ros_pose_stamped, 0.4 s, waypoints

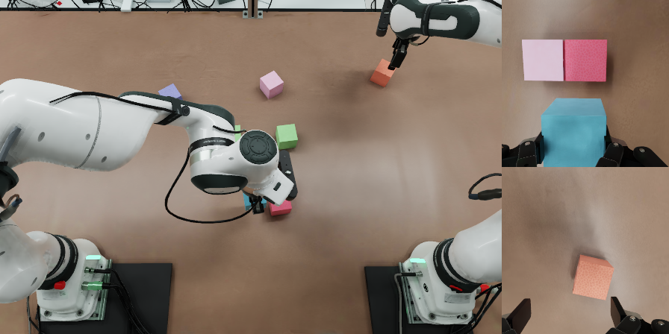R 644 -453 144, 1 -3 -100, 95 -31 2, 89. L 176 4 124, 2 1 -100, -99 -16 -2, 59. Camera -86 7 1022, 36 1 -93, 1 -100 0
right_pose: {position: {x: 0.6445, y: -0.4534, z: 0.1442}, orientation: {x: 0.809, y: 0.587, z: -0.006, w: 0.015}}
right_gripper: {position: 0.0888}
left_pose: {position: {x: 0.1761, y: 0.0036, z: 0.1243}, orientation: {x: -0.762, y: 0.648, z: -0.003, w: 0.009}}
left_gripper: {position: 0.0587}

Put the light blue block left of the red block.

right_pose: {position: {x: 0.6673, y: -0.4644, z: 0.1236}, orientation: {x: 0.851, y: 0.525, z: -0.001, w: -0.002}}
right_gripper: {position: 0.0887}
left_pose: {position: {x: 0.1723, y: -0.0048, z: 0.1175}, orientation: {x: -0.759, y: 0.651, z: 0.004, w: -0.001}}
left_gripper: {position: 0.0183}
